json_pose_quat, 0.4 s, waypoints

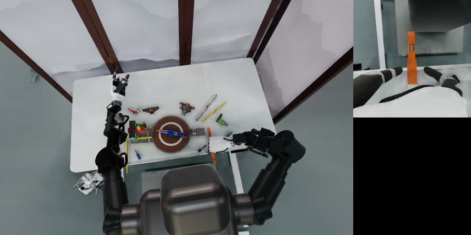R 275 -187 36, -26 0 -97, 1 100 0, 32, tips -31 129 184, -36 176 192, -34 130 137, -57 133 135, -75 133 133. L 678 258 292, 57 -42 71, 79 52 -32, 92, tips 55 103 187, 57 208 184, 48 129 136, 70 130 131, 89 132 128. Camera 40 19 1244, 36 -2 -93, -8 -100 -2
{"right": {"position": [0.275, -0.187, 0.036], "rotation": [0.132, -0.002, -0.991, -0.002], "gripper": 0.032, "thumb": [-0.031, 0.129, 0.184], "index": [-0.036, 0.176, 0.192], "middle": [-0.034, 0.130, 0.137], "ring": [-0.057, 0.133, 0.135], "little": [-0.075, 0.133, 0.133]}, "left": {"position": [0.678, 0.258, 0.292], "rotation": [0.784, 0.030, 0.380, -0.489], "gripper": 0.092, "thumb": [0.055, 0.103, 0.187], "index": [0.057, 0.208, 0.184], "middle": [0.048, 0.129, 0.136], "ring": [0.070, 0.130, 0.131], "little": [0.089, 0.132, 0.128]}}

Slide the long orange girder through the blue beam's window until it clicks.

{"right": {"position": [0.273, -0.187, 0.029], "rotation": [0.128, 0.007, -0.992, -0.001], "gripper": 0.030, "thumb": [-0.030, 0.129, 0.184], "index": [-0.036, 0.175, 0.192]}}
